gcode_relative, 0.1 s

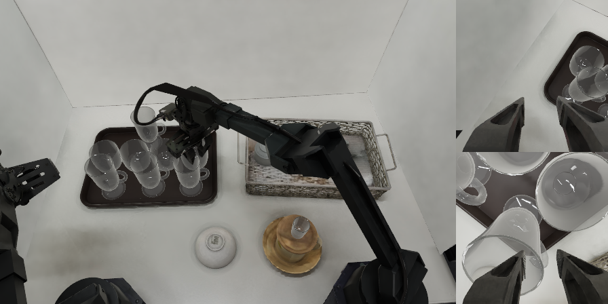R 385 90 128, -9 3 -100, 68 -73 -8, 30. L 232 424 292, 61 36 -71, 51 -86 0, 30. Camera -105 34 832, 58 -4 -81, -7 -100 0

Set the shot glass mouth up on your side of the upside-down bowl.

T1 G91 G1 X-1.1 Y-1.0 Z10.5 A-0.1 B0.1 C0.0 S30.8
T2 G91 G1 X0.0 Y0.0 Z0.0 A0.0 B0.0 C0.0 S31.1
